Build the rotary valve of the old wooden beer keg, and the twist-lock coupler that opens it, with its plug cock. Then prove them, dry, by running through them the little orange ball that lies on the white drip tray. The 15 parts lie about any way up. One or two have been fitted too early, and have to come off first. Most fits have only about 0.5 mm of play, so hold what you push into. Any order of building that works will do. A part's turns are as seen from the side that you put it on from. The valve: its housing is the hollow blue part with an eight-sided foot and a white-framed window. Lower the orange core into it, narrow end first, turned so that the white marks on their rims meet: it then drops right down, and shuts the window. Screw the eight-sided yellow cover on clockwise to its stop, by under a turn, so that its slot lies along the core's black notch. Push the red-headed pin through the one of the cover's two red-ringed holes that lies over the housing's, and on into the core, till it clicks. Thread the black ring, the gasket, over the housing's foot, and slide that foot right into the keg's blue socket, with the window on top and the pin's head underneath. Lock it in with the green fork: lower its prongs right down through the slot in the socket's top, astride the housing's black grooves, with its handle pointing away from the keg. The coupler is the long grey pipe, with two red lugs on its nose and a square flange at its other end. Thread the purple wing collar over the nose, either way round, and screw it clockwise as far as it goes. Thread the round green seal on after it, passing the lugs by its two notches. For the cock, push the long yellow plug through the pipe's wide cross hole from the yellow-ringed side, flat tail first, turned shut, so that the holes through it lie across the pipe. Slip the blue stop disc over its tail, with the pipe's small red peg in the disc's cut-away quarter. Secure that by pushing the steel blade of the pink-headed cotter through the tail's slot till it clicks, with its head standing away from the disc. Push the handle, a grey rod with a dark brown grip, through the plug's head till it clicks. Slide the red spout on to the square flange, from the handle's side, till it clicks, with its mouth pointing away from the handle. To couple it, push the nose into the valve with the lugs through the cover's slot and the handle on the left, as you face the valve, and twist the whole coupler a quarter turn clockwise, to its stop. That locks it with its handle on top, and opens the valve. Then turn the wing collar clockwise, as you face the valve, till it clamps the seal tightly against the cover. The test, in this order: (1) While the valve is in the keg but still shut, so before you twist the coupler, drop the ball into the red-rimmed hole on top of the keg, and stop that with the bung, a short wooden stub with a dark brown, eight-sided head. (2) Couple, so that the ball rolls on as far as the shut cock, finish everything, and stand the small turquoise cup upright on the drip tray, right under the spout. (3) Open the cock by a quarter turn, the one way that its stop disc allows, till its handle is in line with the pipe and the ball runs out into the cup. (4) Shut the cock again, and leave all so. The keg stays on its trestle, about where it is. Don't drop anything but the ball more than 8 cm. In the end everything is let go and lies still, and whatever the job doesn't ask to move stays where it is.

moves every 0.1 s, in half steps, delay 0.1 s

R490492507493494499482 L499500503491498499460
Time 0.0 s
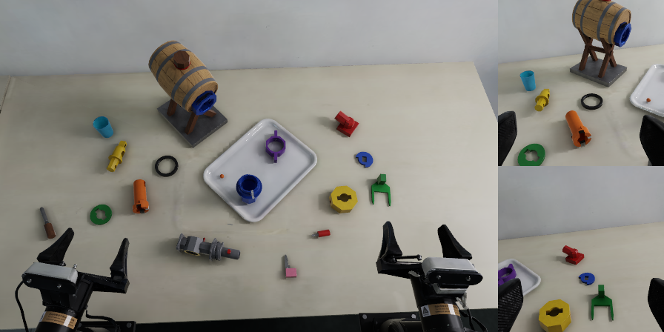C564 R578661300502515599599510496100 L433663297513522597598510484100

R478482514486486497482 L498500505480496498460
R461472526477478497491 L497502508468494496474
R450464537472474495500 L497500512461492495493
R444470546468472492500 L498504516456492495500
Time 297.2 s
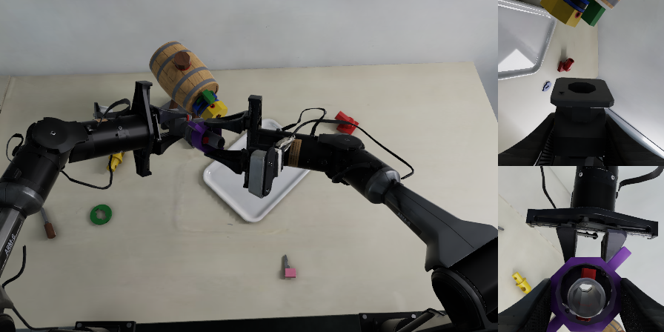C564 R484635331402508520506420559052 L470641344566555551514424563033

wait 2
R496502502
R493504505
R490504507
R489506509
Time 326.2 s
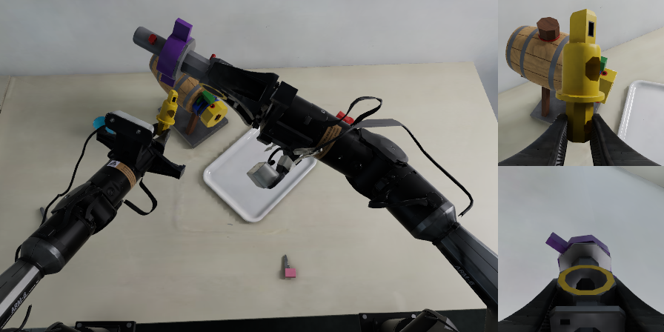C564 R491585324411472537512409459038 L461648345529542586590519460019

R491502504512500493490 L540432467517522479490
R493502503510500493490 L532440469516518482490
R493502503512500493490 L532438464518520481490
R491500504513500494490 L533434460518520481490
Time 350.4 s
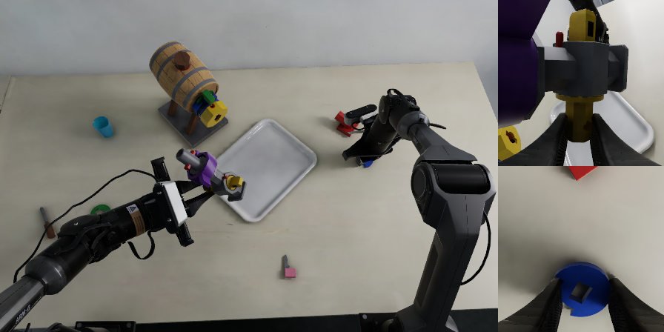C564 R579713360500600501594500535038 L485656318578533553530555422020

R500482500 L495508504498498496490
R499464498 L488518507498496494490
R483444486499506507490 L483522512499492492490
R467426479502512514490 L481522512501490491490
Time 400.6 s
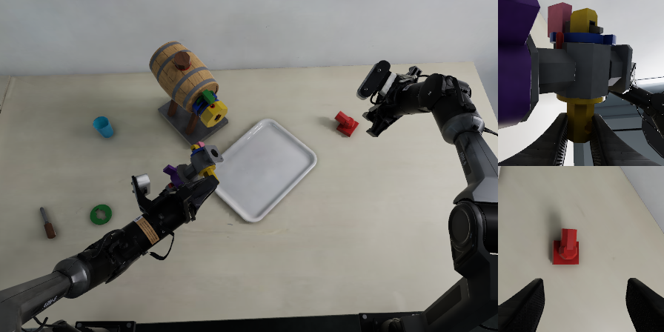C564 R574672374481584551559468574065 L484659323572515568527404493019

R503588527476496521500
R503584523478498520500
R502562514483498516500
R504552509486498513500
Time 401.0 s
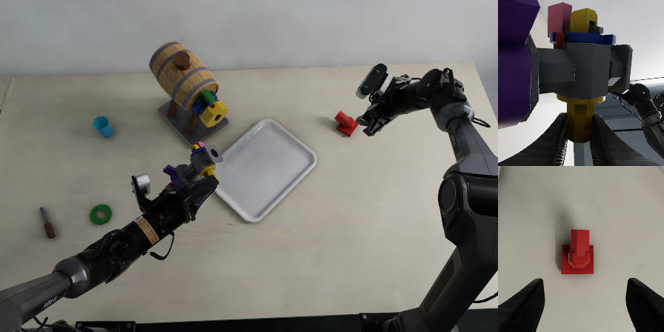C564 R574686379470587540561484578065 L484659323572515568527404493020

R503546507488500512500
R503544507490500511500
R503542503491500510500
R503536503492498508500
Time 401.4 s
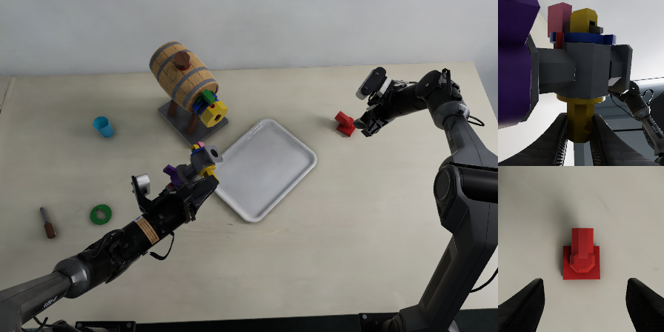C564 R574692381465587536562493578065 L484659323572515568527404493020

R503530501492498508500
R503526501493498505500
R503526501493498505500
R503526501493498505500
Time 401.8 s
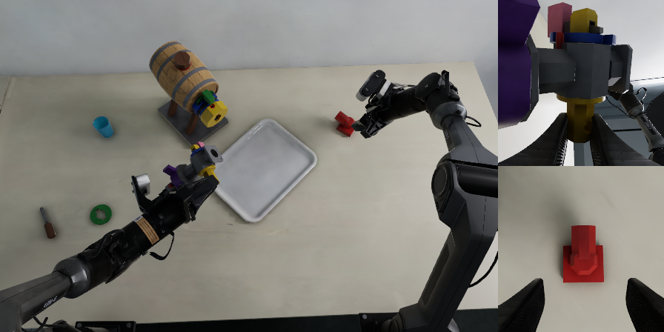C564 R574696381462586533562497578065 L484659323572515568527404493020

R504526500494500507500
R504520498495500504500
R504514498
R502508499
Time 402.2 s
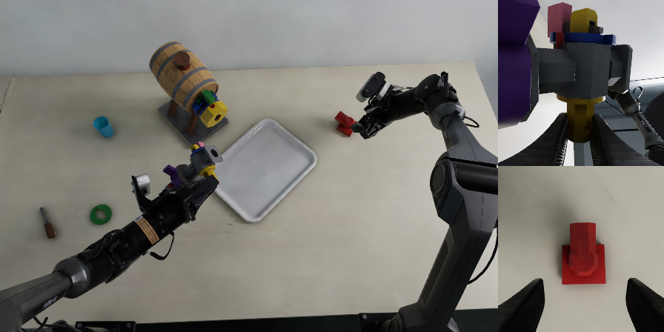C564 R575699382460586531563501578065 L484659323572515568527404493020

R501506497
R503508497
R503508497
R503508497
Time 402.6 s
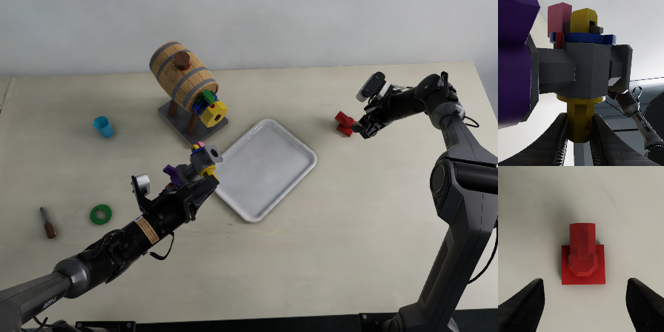C564 R574699382460586531563501578065 L484659323572515568527404493020

R502504499
hold
hold
hold
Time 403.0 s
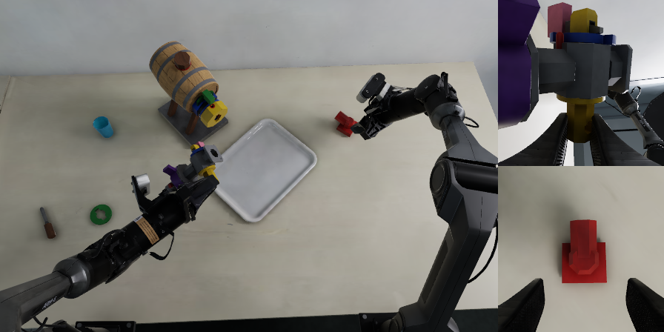C564 R575700381460586530562502578065 L484659323572515568527404493020

hold
R493516505
R485532511
R487528510
R484528513
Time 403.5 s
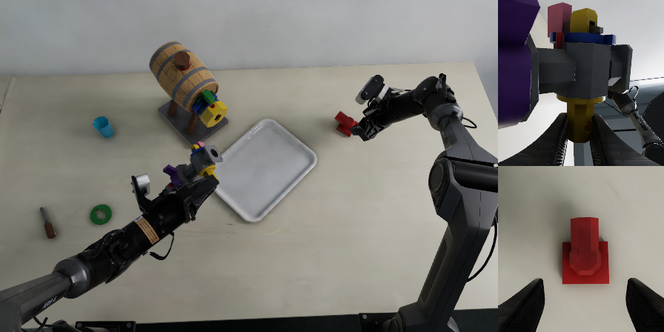C564 R574703381459587529562503578065 L484659323572515568527404493020

R483524516
R481524517
R483522516
R487518514504498498500
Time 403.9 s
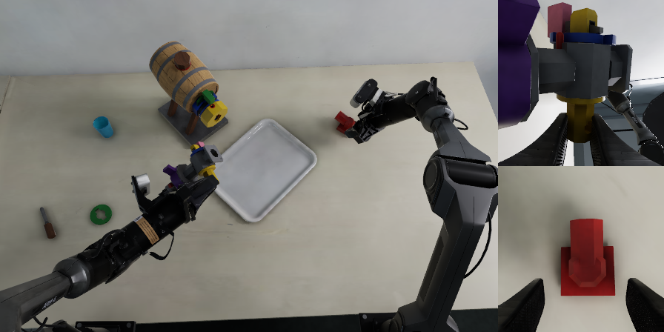C564 R572707382459587528562504578065 L484659323572515568527404493020

R488514514
R488512514
R488512514
R488514514
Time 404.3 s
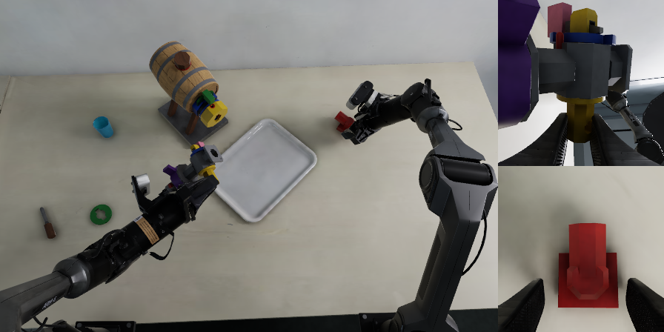C564 R571710383459587528562504579065 L484659323572515568527404493020

R490510511
R493504509
R495500509
R495498509504500498468
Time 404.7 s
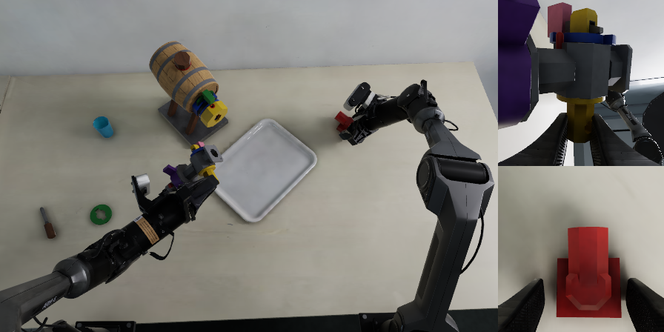C564 R570712384459587528562504579065 L484659323572515568527404493020

R495498509504500498468
R496498506504500498481
R496498506504500498488
R497500503502500499488
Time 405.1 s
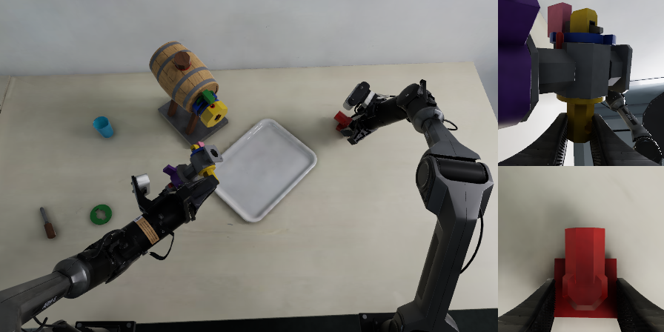C564 R570712385459587529562503579046 L484659323572515568527404493020

R498500501502500499488
hold
hold
hold
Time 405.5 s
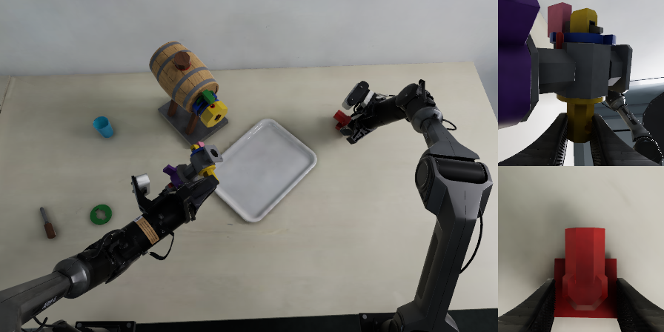C564 R570712385459586530562501579046 L484659323572515568527404493020

hold
R501482497 L507502501498502501490
R501462497 L516502502494506501490
R479444492498502505490 L521502504494506501490
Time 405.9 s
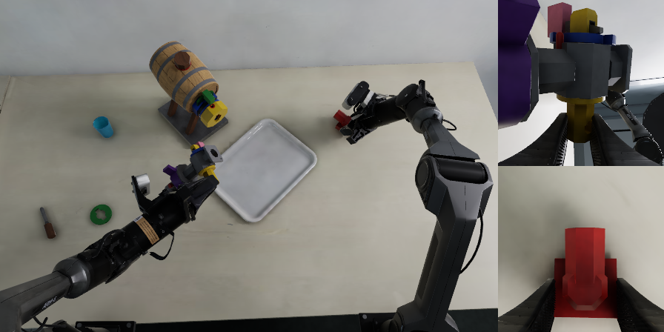C564 R570711385459586530562501579046 L484659323571515568527404493020

R459430485498502510490 L525502502491508499490
R459440485496502511490 L522506499494508501490
R446450475493504514490 L513508501494506501490
R436456467493506518490 L509510501496504502490
